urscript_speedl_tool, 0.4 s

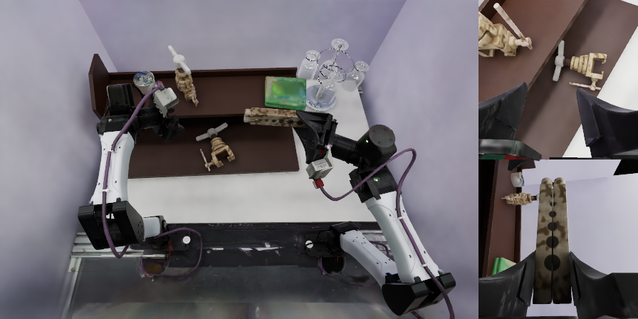R 161 557 402, -93 -5 35, 6 -100 2, 44. L -196 703 513, 69 46 56, 57 14 -81, 70. Camera 971, 1 89 46, 100 -2 0

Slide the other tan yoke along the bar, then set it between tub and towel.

speedl(in_tool([-0.002, 0.007, -0.007, -0.01, -0.02, -0.01]), a=5) # right
rq_move(255) # right
speedl(in_tool([-0.077, 0.106, 0.069, -0.04, -0.44, 0.03]), a=5) # left
rq_move(47) # left
